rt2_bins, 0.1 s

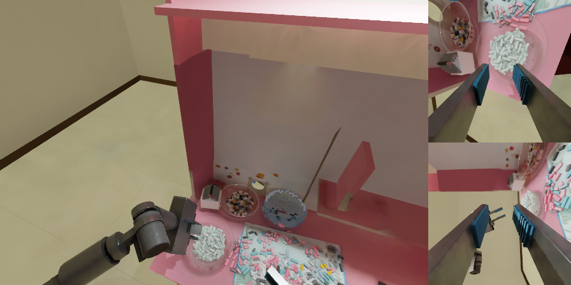R 241 -156 168, 79 61 0, -1 1 -100, 33. L 373 71 161, 28 -29 -91, -91 21 -35, 34. Base. Camera 57 0 840, 75 1 -66, 0 -100 -1

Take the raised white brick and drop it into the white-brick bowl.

1 128 128 128 128 128 128 138 128 128 128 128 128 128 137 128 128 128
